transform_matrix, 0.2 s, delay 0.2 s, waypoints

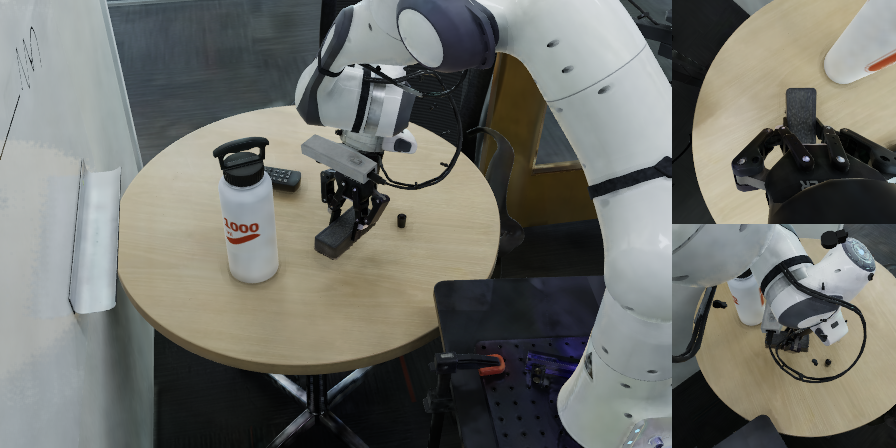R 455 330 63, -24 21 -95, 68 74 -1, 47. Camera -588 398 1010, 74 -4 -67, -6 -100 -1
matrix: -0.695 0.678 -0.241 0.455 0.643 0.735 0.213 0.330 0.321 -0.008 -0.947 0.063; gripper: 0.047

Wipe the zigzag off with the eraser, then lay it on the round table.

matrix: -0.683 0.687 -0.248 0.458 0.647 0.727 0.230 0.340 0.338 -0.004 -0.941 0.035; gripper: 0.008
